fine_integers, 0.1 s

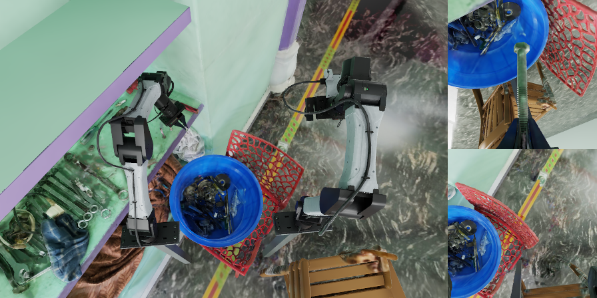R 269 -326 306, 48 0 -88, -2 -100 -2, 98. L 396 140 101, -15 -41 -90, 60 -76 25, 7. Camera -194 15 946, 49 -3 -87, -8 -100 -1
26931,-32599,30555,-30346,410,-7759,9820,39594,14031,10125,26293,8333,-3890,686

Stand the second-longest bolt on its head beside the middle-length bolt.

26946,-32591,30584,-30339,406,-7780,9820,39812,15875,10642,24580,10925,-5478,0
